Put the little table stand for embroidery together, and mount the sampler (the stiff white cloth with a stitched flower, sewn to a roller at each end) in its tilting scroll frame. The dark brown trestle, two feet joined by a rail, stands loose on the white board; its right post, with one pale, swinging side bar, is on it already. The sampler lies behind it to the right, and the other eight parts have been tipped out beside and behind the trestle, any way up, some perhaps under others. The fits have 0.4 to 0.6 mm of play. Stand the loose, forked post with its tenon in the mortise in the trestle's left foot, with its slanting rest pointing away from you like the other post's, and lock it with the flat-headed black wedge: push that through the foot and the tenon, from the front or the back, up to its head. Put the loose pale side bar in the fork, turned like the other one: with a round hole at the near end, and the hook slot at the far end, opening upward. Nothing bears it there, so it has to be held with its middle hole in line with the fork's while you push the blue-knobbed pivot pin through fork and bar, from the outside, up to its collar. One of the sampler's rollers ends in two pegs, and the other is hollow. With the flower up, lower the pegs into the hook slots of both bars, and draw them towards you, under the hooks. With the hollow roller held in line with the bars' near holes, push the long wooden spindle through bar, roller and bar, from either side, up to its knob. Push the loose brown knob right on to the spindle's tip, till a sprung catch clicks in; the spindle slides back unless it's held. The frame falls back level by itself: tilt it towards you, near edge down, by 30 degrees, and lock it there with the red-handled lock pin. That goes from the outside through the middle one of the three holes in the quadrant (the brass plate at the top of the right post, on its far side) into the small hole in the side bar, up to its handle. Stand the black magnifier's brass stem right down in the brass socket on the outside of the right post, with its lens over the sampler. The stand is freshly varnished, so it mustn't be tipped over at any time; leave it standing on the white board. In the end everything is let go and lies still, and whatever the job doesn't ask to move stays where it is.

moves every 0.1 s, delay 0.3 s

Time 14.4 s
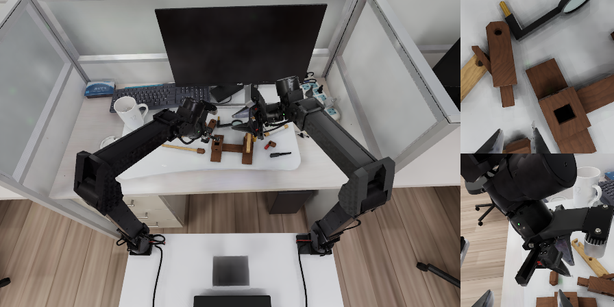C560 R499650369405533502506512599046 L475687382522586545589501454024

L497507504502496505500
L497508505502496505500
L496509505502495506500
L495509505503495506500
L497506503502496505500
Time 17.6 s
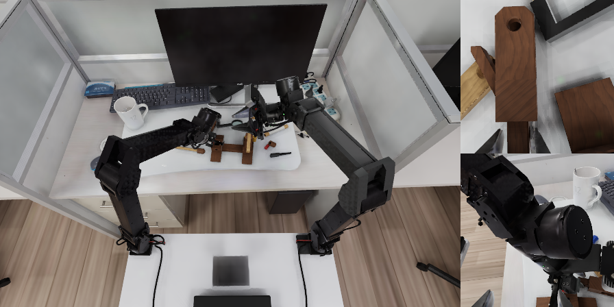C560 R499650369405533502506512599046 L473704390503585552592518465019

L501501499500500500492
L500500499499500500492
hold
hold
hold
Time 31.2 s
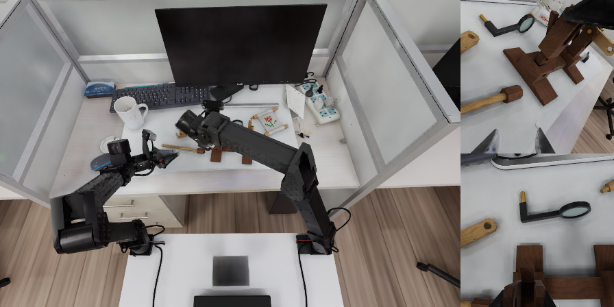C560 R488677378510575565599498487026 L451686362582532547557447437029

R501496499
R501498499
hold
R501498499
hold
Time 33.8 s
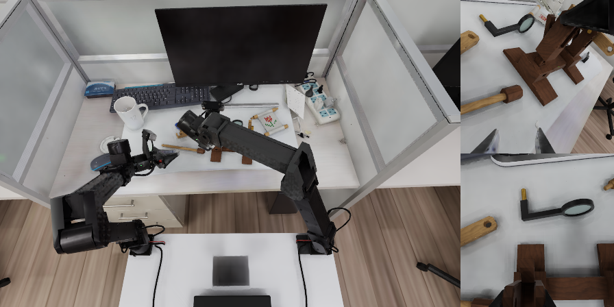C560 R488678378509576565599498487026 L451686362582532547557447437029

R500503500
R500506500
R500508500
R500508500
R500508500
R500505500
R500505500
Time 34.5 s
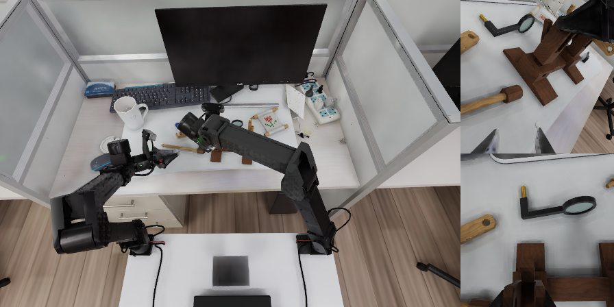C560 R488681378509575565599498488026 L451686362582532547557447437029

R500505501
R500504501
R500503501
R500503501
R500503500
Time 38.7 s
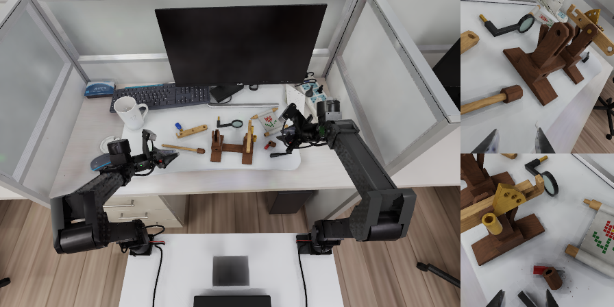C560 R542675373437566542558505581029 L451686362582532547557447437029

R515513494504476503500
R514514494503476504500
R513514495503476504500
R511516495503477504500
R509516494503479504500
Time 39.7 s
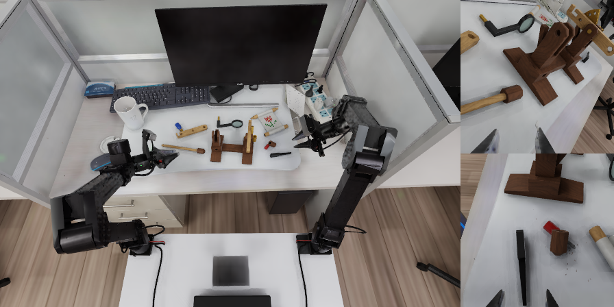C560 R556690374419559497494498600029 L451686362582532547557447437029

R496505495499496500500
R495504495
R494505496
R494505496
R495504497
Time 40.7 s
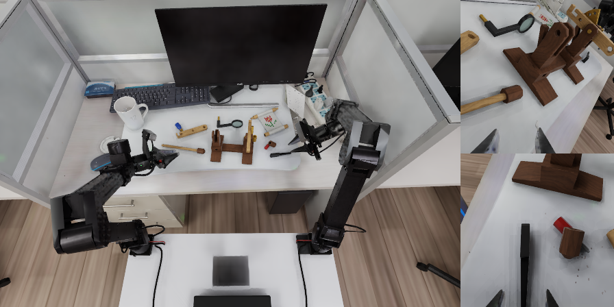C560 R554697373420559491486495599029 L451686362582532547557447437029

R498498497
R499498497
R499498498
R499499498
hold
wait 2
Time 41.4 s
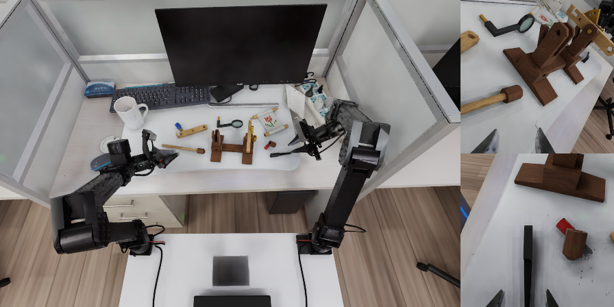C560 R553697372419558490486497599029 L451686362582532547557447437029

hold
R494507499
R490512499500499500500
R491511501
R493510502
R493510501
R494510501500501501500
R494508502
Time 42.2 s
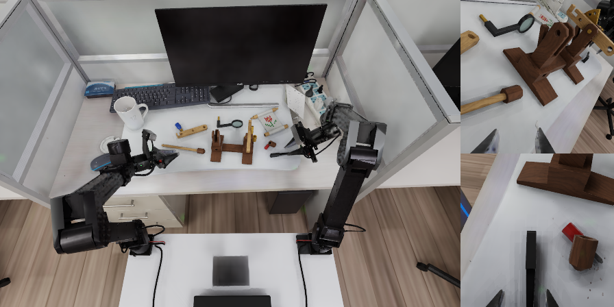C560 R550700371420559488484497599029 L451686362582532547557447437029

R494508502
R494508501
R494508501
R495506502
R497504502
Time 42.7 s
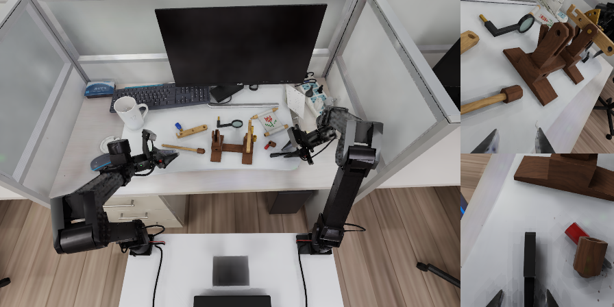C560 R548703371420559489485498599029 L451686362582532547557447437029

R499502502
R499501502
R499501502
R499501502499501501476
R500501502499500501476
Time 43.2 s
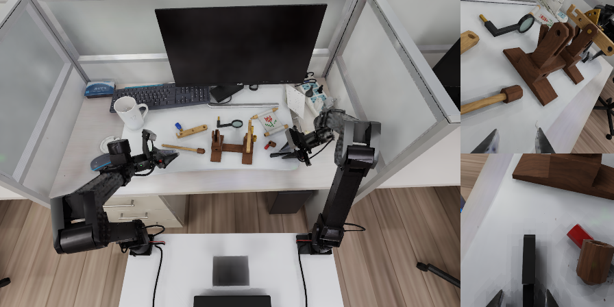C560 R546705370420559489485498599029 L451686362582532547557447437029

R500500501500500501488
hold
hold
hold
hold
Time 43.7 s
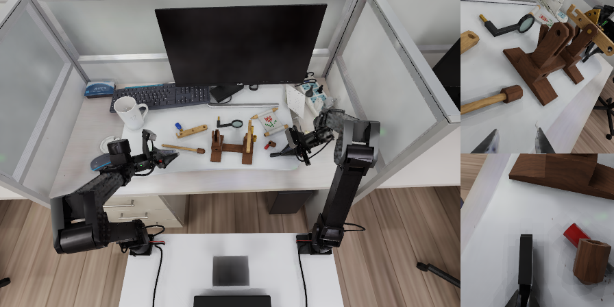C560 R546706371419558489485499599007 L451686362582532547557447437029

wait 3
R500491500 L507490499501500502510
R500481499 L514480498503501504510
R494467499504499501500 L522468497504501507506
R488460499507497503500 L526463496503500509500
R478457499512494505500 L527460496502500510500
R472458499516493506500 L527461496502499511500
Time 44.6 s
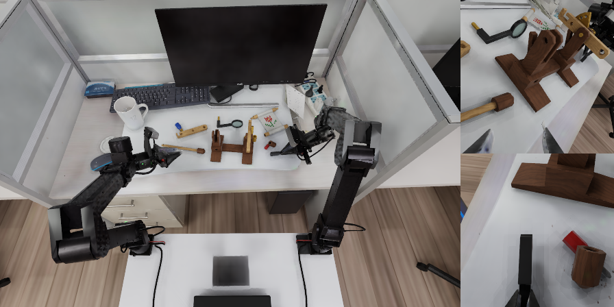C560 R546702371419558489485498599007 L455681362582532547557452434038

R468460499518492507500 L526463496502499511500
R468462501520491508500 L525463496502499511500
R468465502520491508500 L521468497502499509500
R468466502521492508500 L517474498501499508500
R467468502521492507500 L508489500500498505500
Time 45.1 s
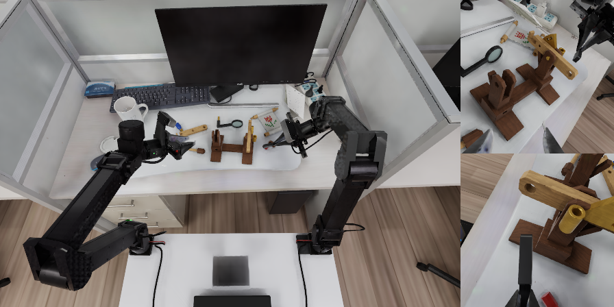C560 R536684370417555492477479595007 L468662359579540547561465428038

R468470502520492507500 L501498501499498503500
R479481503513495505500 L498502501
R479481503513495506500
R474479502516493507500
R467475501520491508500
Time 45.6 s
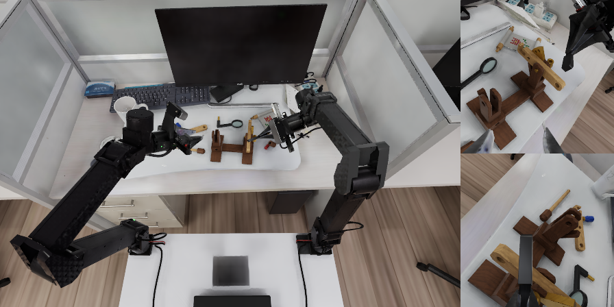C560 R520669369413549495466447578007 L475652358575546548563473427038

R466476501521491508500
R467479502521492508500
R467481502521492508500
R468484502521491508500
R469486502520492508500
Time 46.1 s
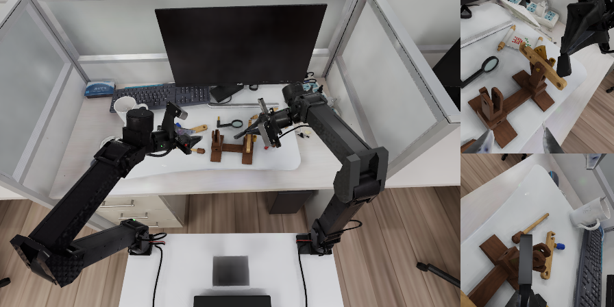C560 R507661368410543496463427557007 L475652358574547548564473428038

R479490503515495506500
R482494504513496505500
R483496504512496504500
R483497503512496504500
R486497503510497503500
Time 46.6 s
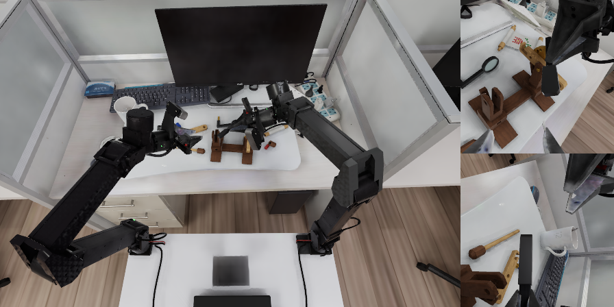C560 R494655367407535495465412531007 L475652358574547548564473428038

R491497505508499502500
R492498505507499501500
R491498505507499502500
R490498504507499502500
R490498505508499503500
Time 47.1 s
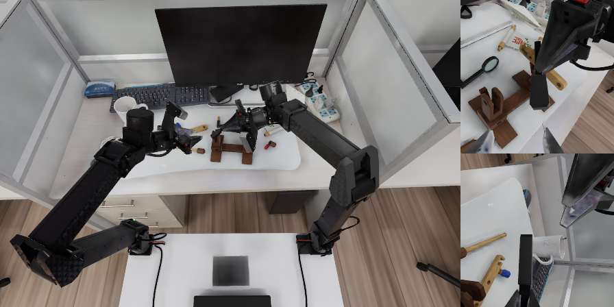C560 R489654367406532493467408519007 L475652358574547548564473428038

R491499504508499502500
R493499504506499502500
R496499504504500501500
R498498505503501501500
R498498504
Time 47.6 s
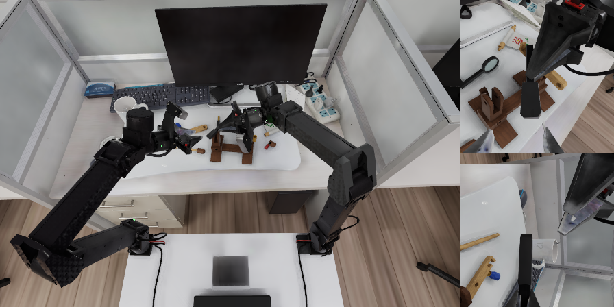C560 R486654366405531492468406512008 L475652358574547548564473428038

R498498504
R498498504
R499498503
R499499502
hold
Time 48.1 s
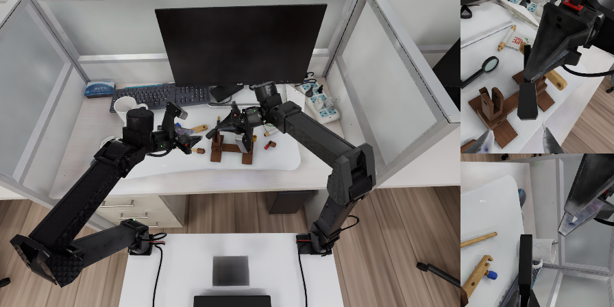C560 R485654367405530493469405509008 L475652358574547548564473428038

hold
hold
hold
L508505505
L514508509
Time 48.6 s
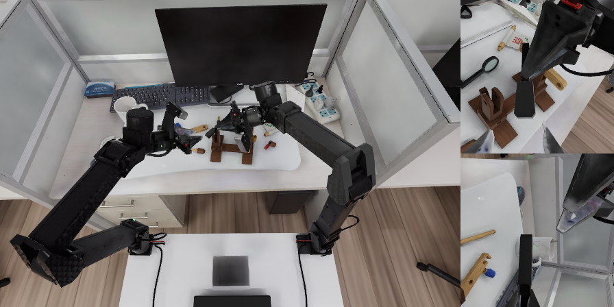C560 R485654367405530494469405508008 L475652358574547548564473428038

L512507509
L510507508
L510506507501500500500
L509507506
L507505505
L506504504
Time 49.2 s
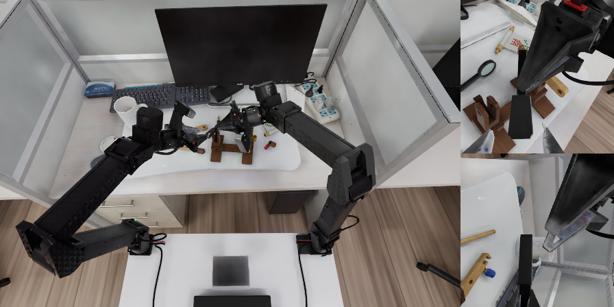C560 R485654367405530494469405508008 L480655361574547548564474428038

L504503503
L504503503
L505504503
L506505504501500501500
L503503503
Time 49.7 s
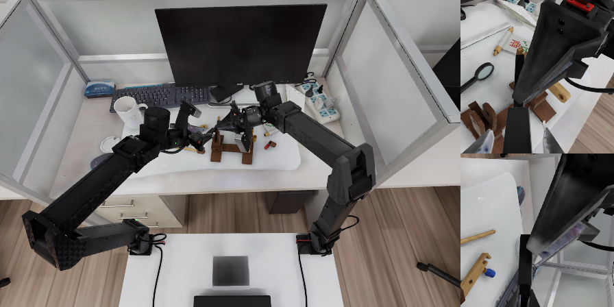C560 R485654367405530494469405508008 L483656363574547548564474428038

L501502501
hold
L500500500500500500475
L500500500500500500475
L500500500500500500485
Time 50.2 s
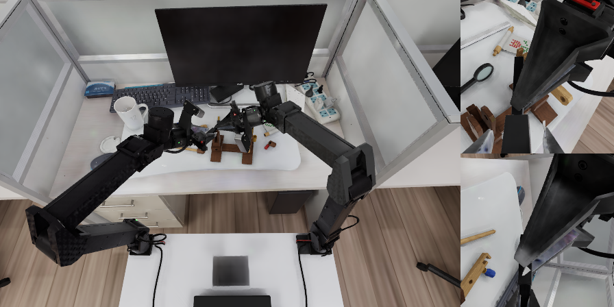C560 R485654367405530494469405508008 L484658364573548548564475428038

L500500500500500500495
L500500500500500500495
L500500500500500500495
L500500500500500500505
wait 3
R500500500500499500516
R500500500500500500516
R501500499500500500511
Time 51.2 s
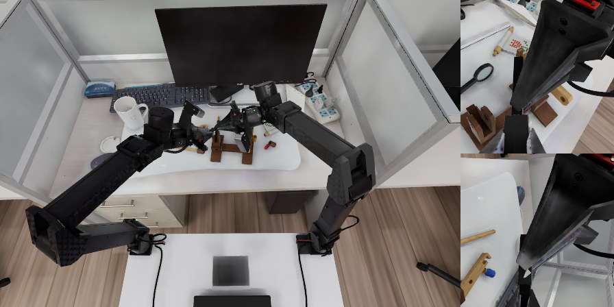C560 R485654367405530494469405508008 L485658364573548548564475428019

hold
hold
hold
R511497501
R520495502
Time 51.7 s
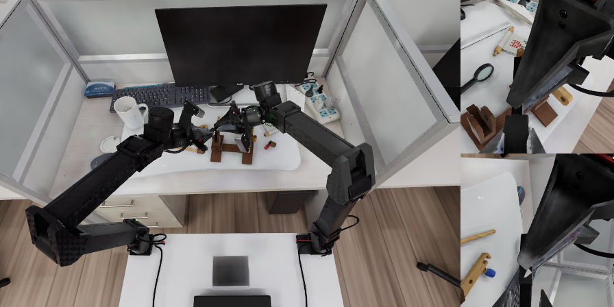C560 R485654368405530494469405508022 L484658364573548549564475428019

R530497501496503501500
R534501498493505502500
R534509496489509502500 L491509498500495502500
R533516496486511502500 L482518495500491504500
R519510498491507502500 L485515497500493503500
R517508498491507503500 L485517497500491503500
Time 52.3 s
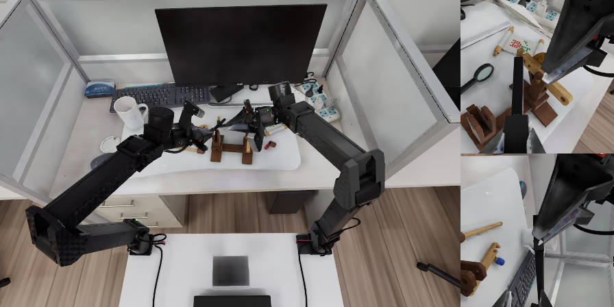C560 R496654368404529498471406515022 L484658364573548549565475428019

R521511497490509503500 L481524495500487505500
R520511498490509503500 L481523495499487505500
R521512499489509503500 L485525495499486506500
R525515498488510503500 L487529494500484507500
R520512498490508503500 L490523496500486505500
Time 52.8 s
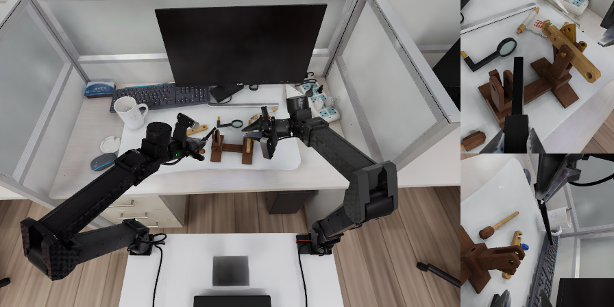C560 R507661367404528508476409533022 L477667361563552557575479437019

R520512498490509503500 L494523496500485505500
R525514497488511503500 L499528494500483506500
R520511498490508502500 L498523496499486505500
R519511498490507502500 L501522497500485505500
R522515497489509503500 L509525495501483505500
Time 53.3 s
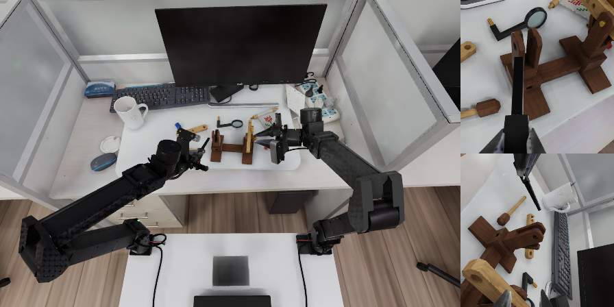C560 R519669366406527520487416553022 L473681357544559568588487455019

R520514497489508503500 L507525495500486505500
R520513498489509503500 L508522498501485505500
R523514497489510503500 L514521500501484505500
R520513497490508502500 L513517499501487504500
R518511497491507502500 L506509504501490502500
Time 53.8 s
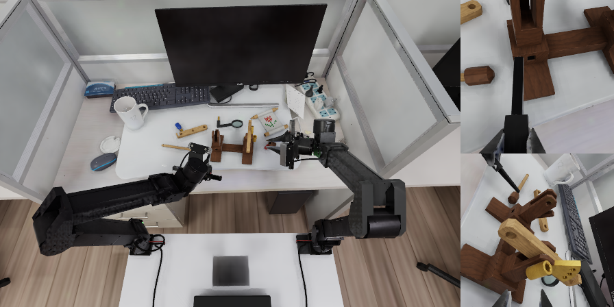C560 R530675366409528530499426567022 L477693354524564573596496473019

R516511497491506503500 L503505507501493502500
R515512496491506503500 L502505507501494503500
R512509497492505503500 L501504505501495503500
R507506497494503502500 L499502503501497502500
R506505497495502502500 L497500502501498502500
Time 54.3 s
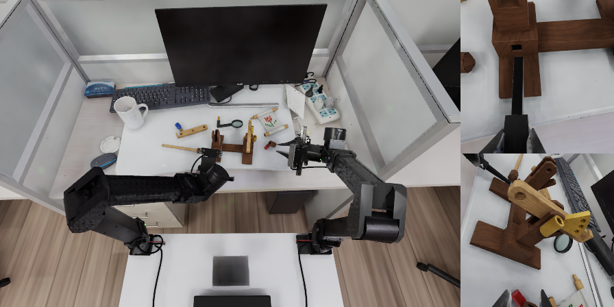C560 R540681365413531539510435575022 L483700354511565575599500486019

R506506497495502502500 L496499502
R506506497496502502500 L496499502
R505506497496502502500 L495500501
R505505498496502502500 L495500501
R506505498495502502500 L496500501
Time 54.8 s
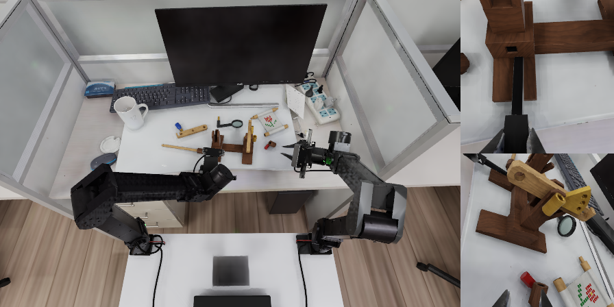C560 R544684365415533542516441579022 L484701355509565575599500488019

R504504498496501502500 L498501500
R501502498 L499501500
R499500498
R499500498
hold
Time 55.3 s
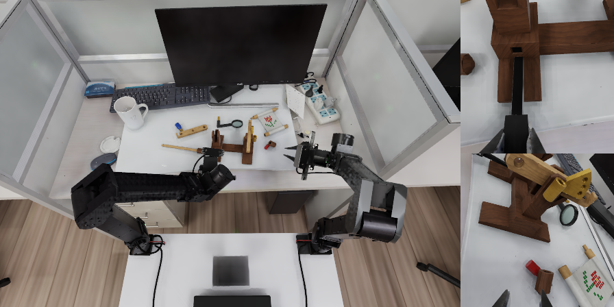C560 R547686364417534544520445581022 L483701355507565576599502489019

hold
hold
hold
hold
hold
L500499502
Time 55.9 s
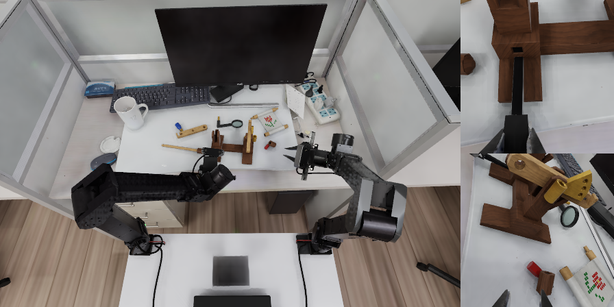C560 R547686364416533543520445581022 L483701356507565576599502489019

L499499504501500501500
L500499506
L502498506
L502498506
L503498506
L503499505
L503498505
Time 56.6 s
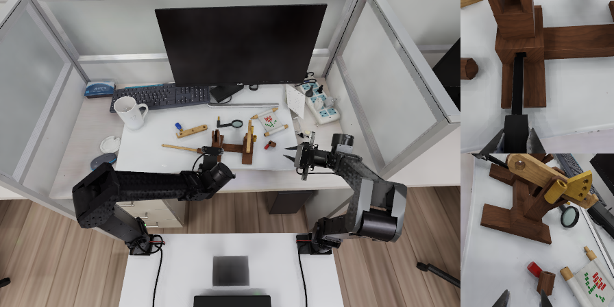C560 R546686364416533543520445581022 L482701357505564576599503490019

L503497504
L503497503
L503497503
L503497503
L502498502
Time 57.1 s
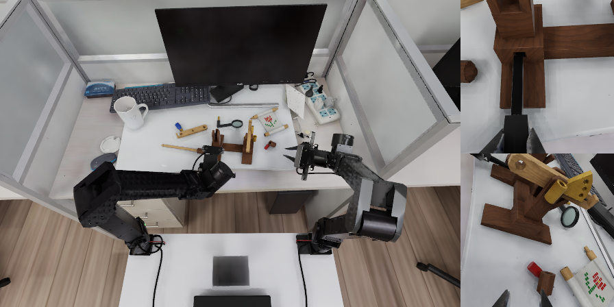C560 R546686364416533543520445581022 L482701358505565576599504490019

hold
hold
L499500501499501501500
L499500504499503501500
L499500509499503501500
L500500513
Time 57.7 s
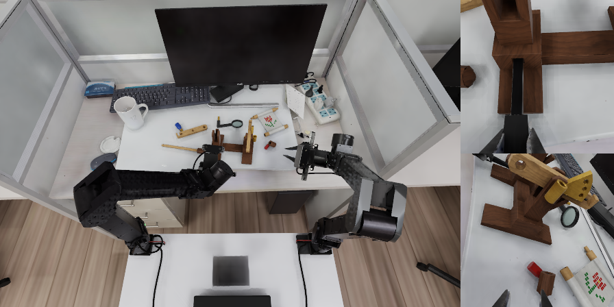C560 R546686364416533543520445581022 L483701359506564577599503490019

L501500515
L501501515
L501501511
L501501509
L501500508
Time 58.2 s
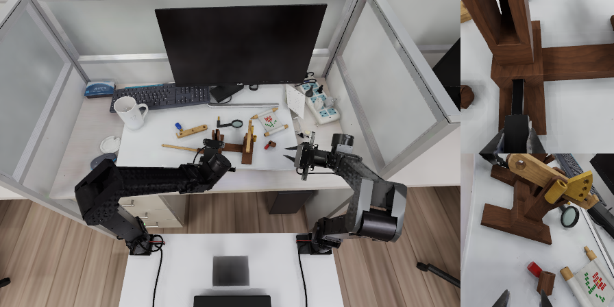C560 R546686364416533543520445581022 L483700364507565576599504487019

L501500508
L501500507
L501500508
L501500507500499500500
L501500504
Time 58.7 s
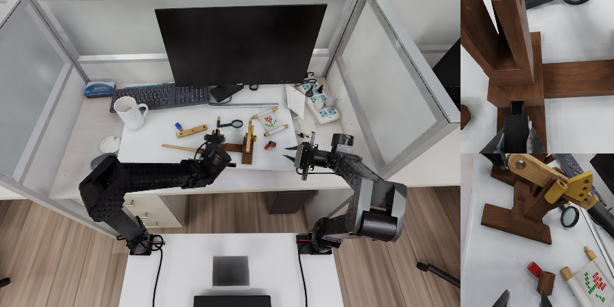C560 R546686364416533543520445581022 L483701368507565576599504487019

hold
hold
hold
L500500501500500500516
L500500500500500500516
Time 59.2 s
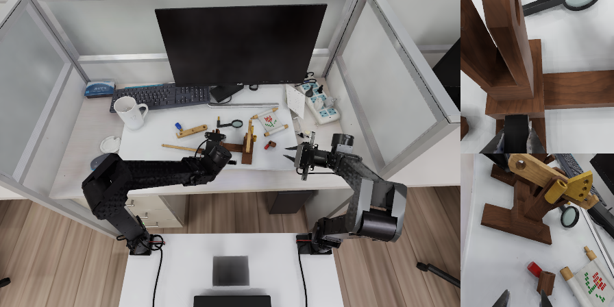C560 R546686364416533543520445581022 L484701370507565576599504487019

L500500500500500500511
hold
hold
hold
hold
